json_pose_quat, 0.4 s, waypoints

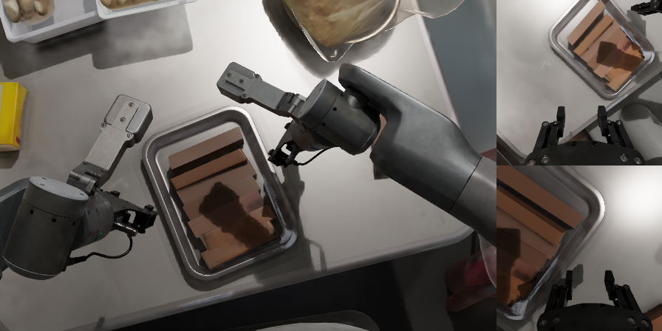R 444 -82 73, 20 19 -96, 77 -64 4, 40. L 344 142 228, 25 -20 -95, -52 -85 4, 41. Camera 125 20 1210, 25 -4 -97, -14 -99 0
{"right": {"position": [0.444, -0.082, 0.073], "rotation": [0.043, -0.895, -0.423, -0.134], "gripper": 0.040}, "left": {"position": [0.344, 0.142, 0.228], "rotation": [0.064, 0.951, -0.262, 0.149], "gripper": 0.041}}

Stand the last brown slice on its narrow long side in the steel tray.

{"right": {"position": [0.438, -0.159, 0.069], "rotation": [0.015, -0.967, -0.203, -0.156], "gripper": 0.041}, "left": {"gripper": 0.042}}
